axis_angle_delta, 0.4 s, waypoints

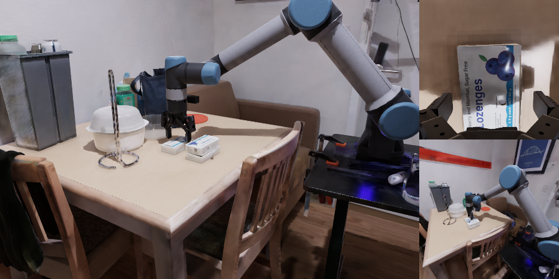R 680 270 39, -1 1 -100, -99 10 1, 85. Camera 45 1229 446, 44 -83 -34, -89 -46 0

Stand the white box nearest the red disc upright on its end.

position: 0.2 0.1 3.6; rotation: 0.12 -0.99 0.04 0.5; gripper: 8.5
